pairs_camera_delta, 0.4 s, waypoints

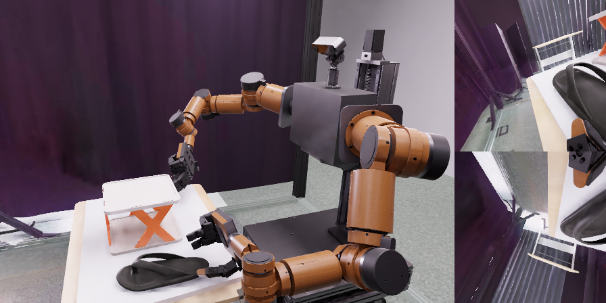R -284 140 1542, -85 50 19, 20 -3 98, 115, tips -95 -58 161, -151 -178 143, -128 -201 141, -37 -90 43, -19 -109 35. L -96 335 1020, -80 59 -9, -49 -56 66, 115, tips -95 59 160, -151 180 143, -127 202 141, -37 90 43, -18 109 36. Base. Camera 729, 0 -94 -34

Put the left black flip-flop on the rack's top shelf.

R: position x=+14 y=+16 z=-27 rotation rx=+0.0 ry=-0.1 rz=+0.0 grip=-1 thumb thumb_x=+1 thumb_y=-1 thumb_z=+0 index index_x=+0 index_y=+0 index_z=+0 middle middle_x=+0 middle_y=+0 middle_z=+0 ring ring_x=+0 ring_y=+0 ring_z=-1 little little_x=+0 little_y=+0 little_z=-1 | L: position x=+0 y=+2 z=+1 grip=-1 thumb thumb_x=+0 thumb_y=+0 thumb_z=+0 index index_x=+0 index_y=+0 index_z=+0 middle middle_x=+1 middle_y=-1 middle_z=+0 ring ring_x=+0 ring_y=+0 ring_z=-1 little little_x=+0 little_y=+0 little_z=+0 | base forward=+0 left=+0 turn_left=+0.0
